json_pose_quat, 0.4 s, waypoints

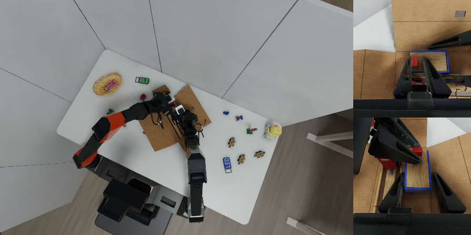R 474 -15 26, 53 69 -49, 80 -60 1, 49. L 491 17 45, 57 -41 -71, -60 -80 -2, 19. Camera 224 -130 1103, 19 8 -98, 41 -91 0
{"right": {"position": [0.474, -0.015, 0.026], "rotation": [0.223, -0.771, -0.386, -0.454], "gripper": 0.049}, "left": {"position": [0.491, 0.017, 0.045], "rotation": [0.110, 0.877, -0.295, 0.361], "gripper": 0.019}}

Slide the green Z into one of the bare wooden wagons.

{"right": {"position": [0.473, -0.015, 0.027], "rotation": [0.226, -0.769, -0.389, -0.454]}, "left": {"position": [0.496, 0.022, 0.048], "rotation": [0.108, 0.879, -0.287, 0.366], "gripper": 0.021}}
